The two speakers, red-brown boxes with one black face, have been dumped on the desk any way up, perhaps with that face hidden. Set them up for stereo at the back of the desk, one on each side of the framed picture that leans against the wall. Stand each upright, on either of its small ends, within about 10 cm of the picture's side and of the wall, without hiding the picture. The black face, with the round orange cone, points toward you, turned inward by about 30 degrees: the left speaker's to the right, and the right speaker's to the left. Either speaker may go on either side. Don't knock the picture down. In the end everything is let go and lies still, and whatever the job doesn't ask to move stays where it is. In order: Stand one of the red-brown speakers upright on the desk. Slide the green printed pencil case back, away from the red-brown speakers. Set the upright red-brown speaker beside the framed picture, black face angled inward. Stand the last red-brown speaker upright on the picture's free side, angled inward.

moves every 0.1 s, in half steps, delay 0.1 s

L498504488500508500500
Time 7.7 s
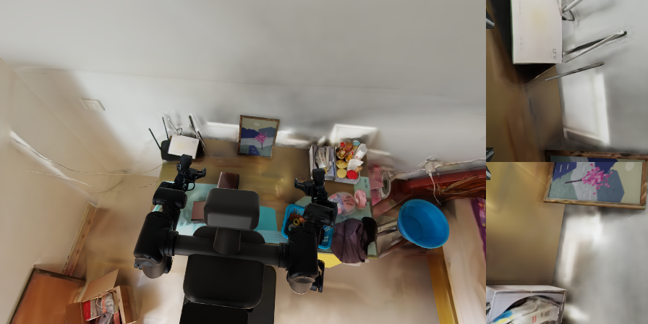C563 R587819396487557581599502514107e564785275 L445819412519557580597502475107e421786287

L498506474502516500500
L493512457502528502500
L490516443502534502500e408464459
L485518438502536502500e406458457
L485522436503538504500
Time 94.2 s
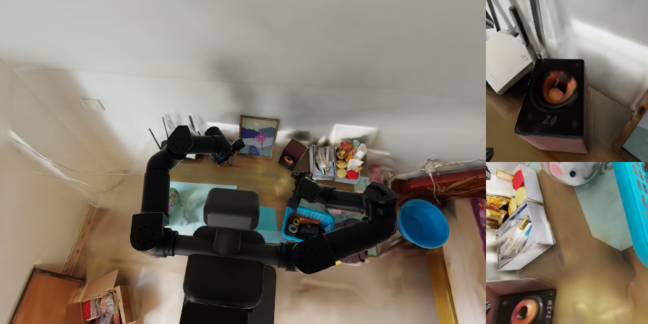C563 R587807386536581546415507553106e618714312 L466816430468577555539563433107e440719368

L505518495490528522500
L509516494490530524500
L505514495490530526500
L506512497492530526500e523514494
L508514497492532526500e517518495
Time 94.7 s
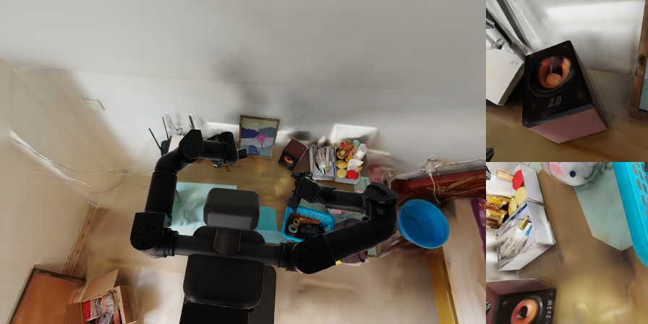C563 R587807386536581546415507553106e618714312 L467819430466575557506562422107e448721367

L514522487488530522500
L514520489488530524500
L513514494490530526500
L516520487490530524500
L519524483488530522500
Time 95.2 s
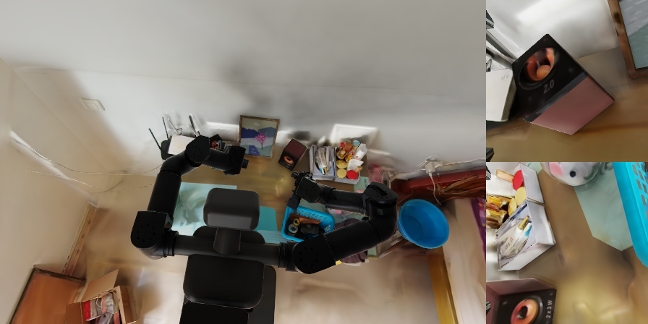C563 R587807386536581546415507553106e618714312 L470822430466572560471553420107e451726366

L516524485488530522500
L518522489488530524500
L518522489488530524500
L520524486488530524500
L520522488490530524500
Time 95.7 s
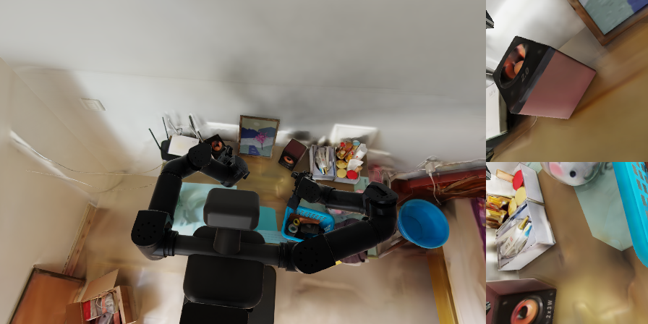C563 R587807386536581546415507553106e618714312 L475826429467571562441536428107e450731365

L518520489490528522500
L516518489491524520500
L513512494493520517500
L511512496494514513500
L510508498496512511500
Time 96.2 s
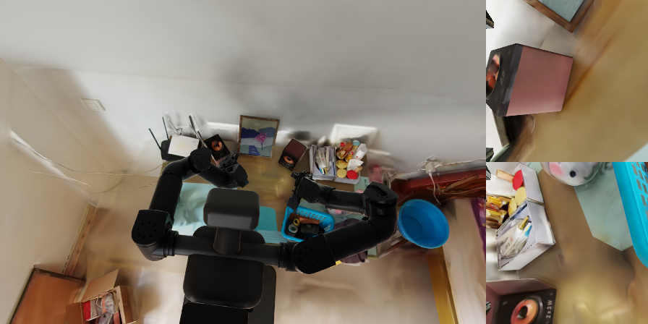C563 R587807386536581546415507553106e618714312 L480830427468570564422519441107e450735364

L511508496496512511500
L512508498496514511500
L510508498495512509500
L504504499499504504500
Le494508499
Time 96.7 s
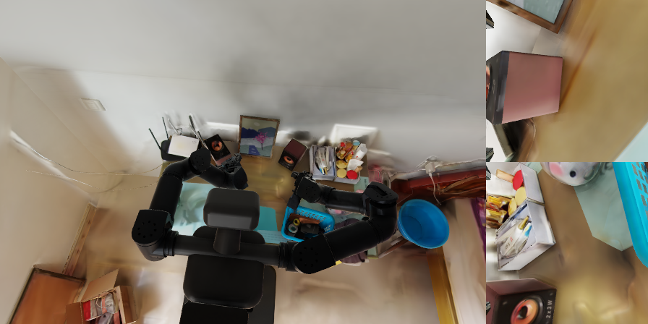C563 R587807386536581546415507553106e618714312 L483831426469570565415510449107e450736363

hold
hold
hold
hold
L492508512499500496500
L486516523499498494500
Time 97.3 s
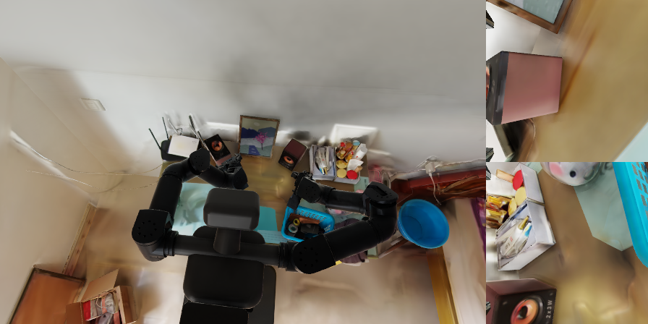C563 R587807386536581546415507553106e618714312 L483832427470570565415510449107e449738363

L480522526
L488524522e485538486
L491524518e485538486
L486526513
L492520512
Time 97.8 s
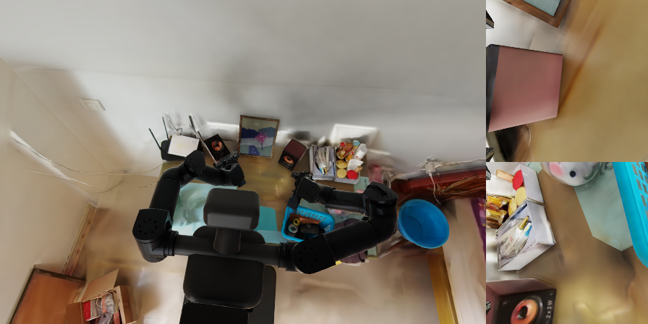C563 R587807386536581546415507553106e618714312 L480837433470571564415512448107e446744361

L494516513
L496516511
L496516513e496528487
L496516513e497532484
L487522508
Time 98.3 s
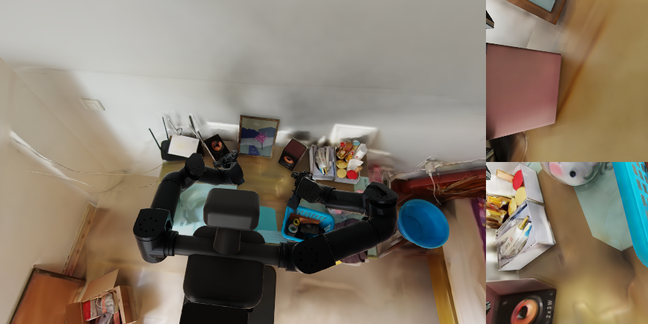C563 R587807386536581546415507553106e618714312 L479840436471570565415512449107e447748359

L493514507
L497510507
L499510506
L497512509
L499508506e500518488
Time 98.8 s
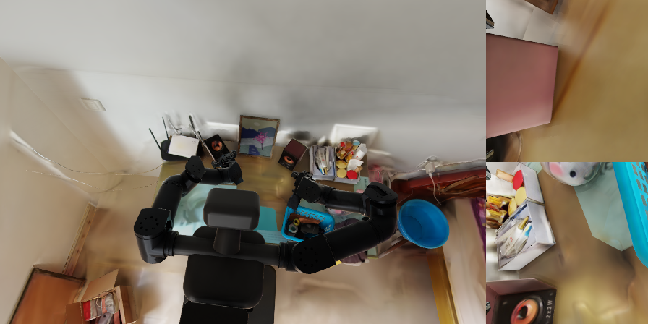C563 R587807386536581546415507553106e618714312 L477844439470571564415512448107e448752356

L499508504e498518488
L492514501
L496508503500498498465
L502502502500500500465
L504500499500500500472
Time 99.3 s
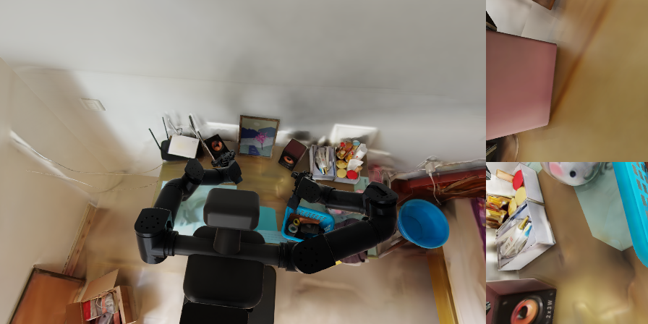C563 R587807386536581546415507553106e618714312 L476845440470571564416512448100e449755354

L502500500500500500474
L502500500500500500474
L502500500500500500474
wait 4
L509498484500500498490
L519494468497500496490
L527492455493502495490
L528490451493502495479
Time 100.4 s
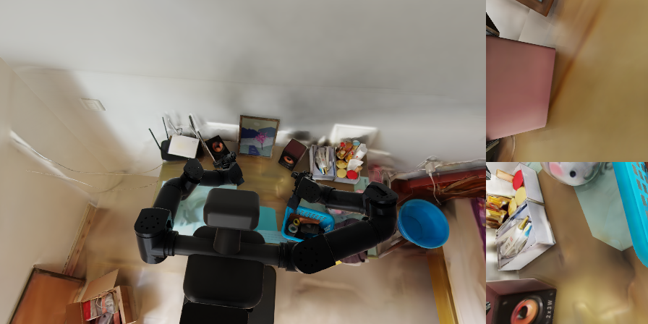C563 R587807386536581546415507553106e618714312 L478845436471572563416512447094e447754355

L535486445493502493479
L539484443491502493479e472500503
L529486458493500495490e478506500
L531488456490496491490
L538482449486496490490
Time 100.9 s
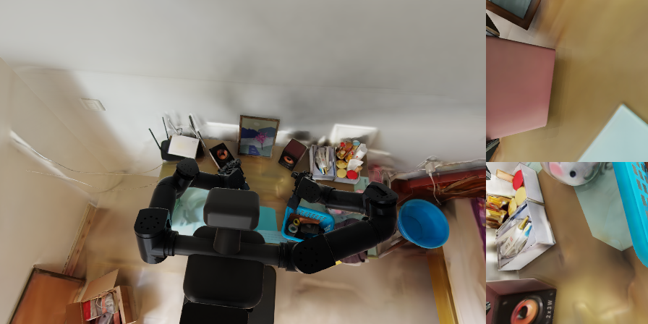C563 R587807386536581546415507553106e618714312 L486842423474577558417512446094e442753357

L536482459488498492490
L539474469486492488490
L545470466481484483490
L553466467478478479490e510504496
L554468473481474481490e517508493
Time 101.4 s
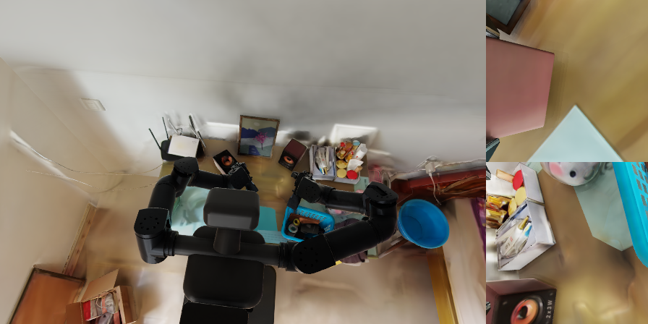C563 R587807386536581546415507553106e618714312 L495838411478588543423511437094e441751358

L547474480483472481490
L540476485483472483490
L522484496490484490490
L522486496492482489490
L523486494489474484490
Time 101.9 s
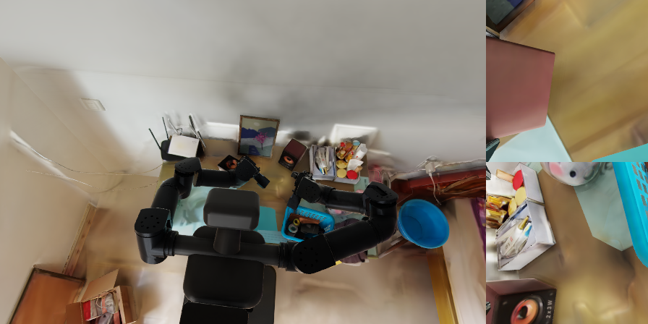C563 R587807386536581546415507553106e618714312 L504833407483595526439511421094e446752356

L525482492487470482490
L519484495489472482490
L515484495489470482490
L511486496488470480490
L508486497490470477490
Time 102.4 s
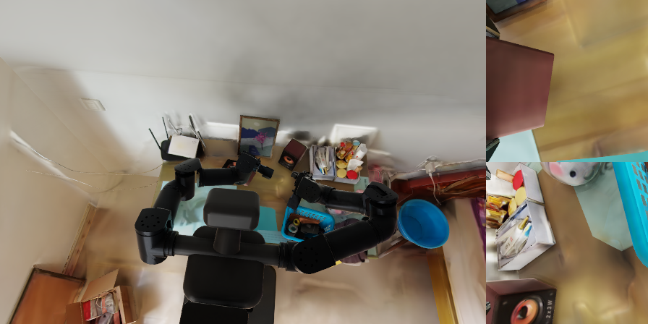C563 R587807386536581546415507553106e618714312 L509830405493599514462510408094e448754355

L503488495492470477490
L501494496494482487490
L501498496495496495490
L499500496
L499500496
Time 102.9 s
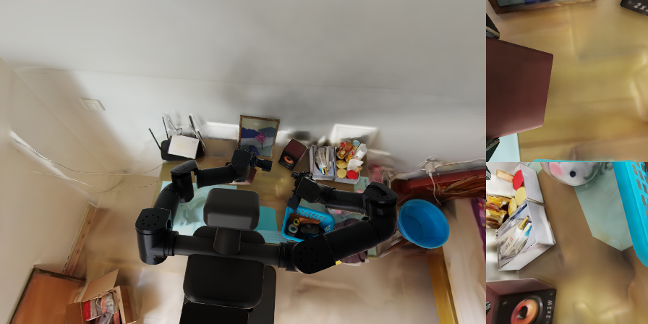C563 R587807386536581546415507553106e618714312 L510828406503599510478510403094e446756354

L499500496
L499500496
L499500496
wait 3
L492498501499500494490
L485494505496500487490
